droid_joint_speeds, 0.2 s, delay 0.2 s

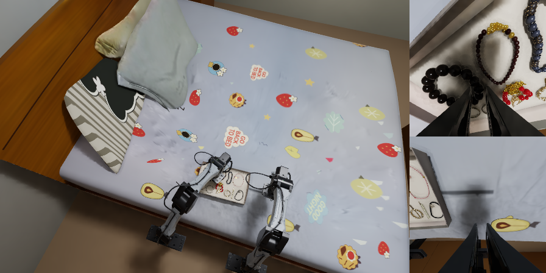R joints -2 114 104 -81 0 -1, 373 -242 139, -2 1 -100, -1 -100 -1, 16. L joints -22 129 106 -70 -2 4, 395 76 48, -3 4 -100, -44 -90 -3, 26. Camera 42 16 1375, 41 13 -90, 31 -95 0

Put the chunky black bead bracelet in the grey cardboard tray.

[0.00, 0.00, 0.00, 0.00, 0.00, 0.00, 0.84, 0.03, -0.07, 0.62, -0.68, 0.03, -0.16, 0.74]
